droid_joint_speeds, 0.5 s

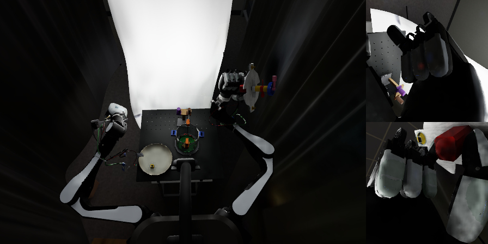R joints -5 -80 88 20 92 84, 409 -241 558, -55 -65 52, -64 -7 -76, 26, tips 39 97 69, 43 48 76, 23 76 1, 39 72 -12, 53 71 -25. L joints -12 -39 56 52 50 46, 472 366 217, 0 0 -100, 100 1 0, 27, tips 33 -100 76, 36 -51 82, 15 -76 10, 30 -76 -4, 44 -76 -15. Camera -127 35 1157, 54 -3 -84, -4 -100 1

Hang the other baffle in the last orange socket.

[0.17, 0.19, 0.39, -1.29, -0.02, -0.69, 1.00, 0.000, 0.000, 0.000, 0.000, 0.000, 0.000, 0.000, 0.000, 0.000, 0.000, 0.000, 0.000, 0.000, 0.000, 0.000, 0.00, 0.00, 0.00, 0.00, 0.00, 0.00, 0.65, 0.000, 0.000, 0.000, 0.000, 0.000, 0.000, 0.000, 0.000, 0.000, 0.000, 0.000, 0.000, 0.000, 0.000, 0.000]
